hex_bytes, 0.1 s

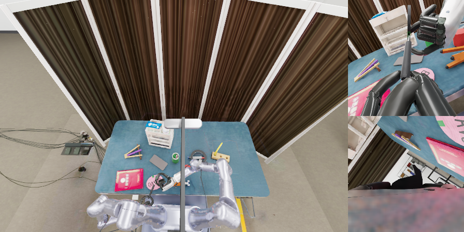R -121 1142 316, -73 23 64, -42 59 -69, 48, tips -16 92 121, -32 127 144, -31 74 86, -43 74 67, -58 71 57. L -171 1148 193, 23 6 97, 90 36 -24, 11, tips 17 99 110, 43 106 138, 34 77 77, 47 83 63, 62 81 51. Camera 1289, 0 79 62, 100 0 0

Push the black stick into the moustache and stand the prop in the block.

800800800800800800FFF8008008008008008008008008008008008008008008008008038128047FC804FFF800800800800800800800800800800800800800800800
